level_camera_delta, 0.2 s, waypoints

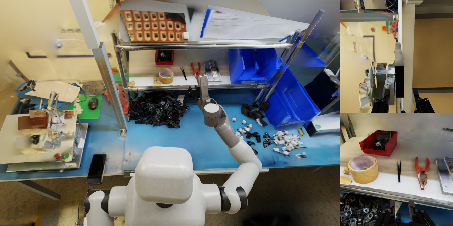R 137 817 718, -24 34 91, 97 0 25, 24. L -401 1126 261, -4 0 100, 0 100 0, 40. Camera 1133, 1 83 56, 100 -1 0

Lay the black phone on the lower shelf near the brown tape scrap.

R500500500500500500501 L501500526500504500499
